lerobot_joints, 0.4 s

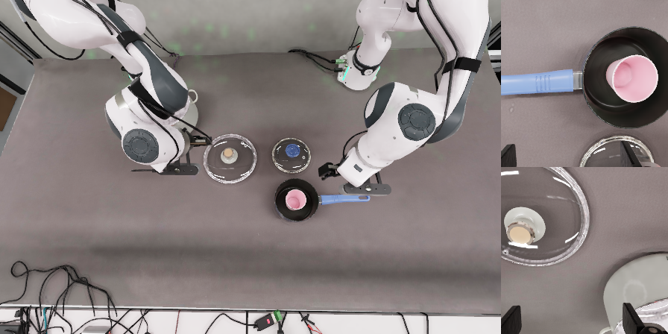R joints 12 24 20 -91 7 90 33, 444 -196 242, -48 1 -88, -1 -100 0, 87. L joints -9 16 -12 -107 -2 124 -20, 581 283 223, -1 -11 -99, 0 -99 11, 88. Camera 801 34 935, -35 -4 -94, 0 100 -4
{"right_j1.pos": 12.3, "right_j2.pos": 24.4, "right_j3.pos": 20.4, "right_j4.pos": -91.4, "right_j5.pos": 6.9, "right_j6.pos": 90.2, "right_j7.pos": 32.9, "right_grip.pos": 98, "left_j1.pos": -9.4, "left_j2.pos": 15.7, "left_j3.pos": -12.0, "left_j4.pos": -106.7, "left_j5.pos": -2.3, "left_j6.pos": 124.4, "left_j7.pos": -19.7, "left_grip.pos": 100}

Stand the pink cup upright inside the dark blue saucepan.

{"right_j1.pos": 12.3, "right_j2.pos": 24.4, "right_j3.pos": 20.4, "right_j4.pos": -91.4, "right_j5.pos": 6.9, "right_j6.pos": 90.2, "right_j7.pos": 32.9, "right_grip.pos": 98, "left_j1.pos": -9.5, "left_j2.pos": 16.5, "left_j3.pos": -12.0, "left_j4.pos": -105.8, "left_j5.pos": -2.1, "left_j6.pos": 124.4, "left_j7.pos": -19.9, "left_grip.pos": 100}
